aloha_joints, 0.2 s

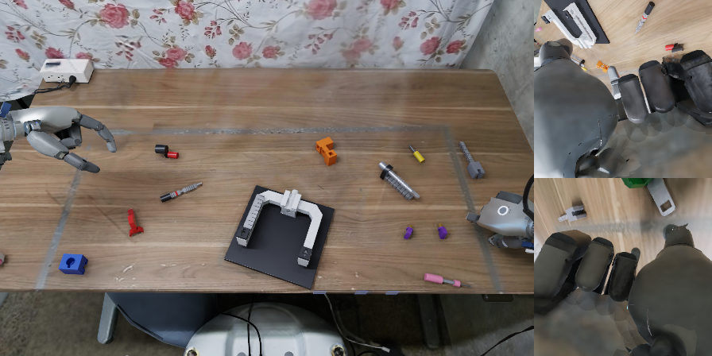R joints -96 -69 29 -91 -76 43 -8, 415 -514 52, 28 -36 -89, -85 -52 -6, 41, tips -54 -128 240, -53 -179 240, -18 -133 139, 0 -134 138, 15 -145 126. L joints 45 69 5 -84 -24 -19 -59, 478 321 255, -36 -58 -73, 93 -14 -35, 56, tips -68 131 222, -70 199 222, -27 150 121, -12 153 121, 8 162 108. Camera 32 1 866, 55 -1 -84, -1 -100 0
[0.779, 1.210, 0.095, -1.459, -0.414, -0.335, -1.023, 0.59, -0.068, 0.131, 0.222, -0.070, 0.199, 0.222, -0.027, 0.150, 0.121, -0.012, 0.153, 0.121, 0.008, 0.162, 0.108, -1.667, -1.202, 0.513, -1.581, -1.319, 0.745, -0.145, 0.43, -0.054, -0.128, 0.240, -0.053, -0.179, 0.240, -0.018, -0.133, 0.139, 0.000, -0.134, 0.138, 0.015, -0.145, 0.126]

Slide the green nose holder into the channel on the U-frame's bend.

[0.781, 1.211, 0.095, -1.461, -0.413, -0.332, -1.024, 0.62, -0.068, 0.132, 0.222, -0.069, 0.198, 0.222, -0.027, 0.150, 0.121, -0.012, 0.153, 0.121, 0.008, 0.162, 0.108, -1.682, -1.172, 0.553, -1.570, -1.349, 0.755, -0.155, 0.46, -0.054, -0.128, 0.240, -0.052, -0.179, 0.240, -0.018, -0.133, 0.139, 0.000, -0.134, 0.138, 0.015, -0.145, 0.126]
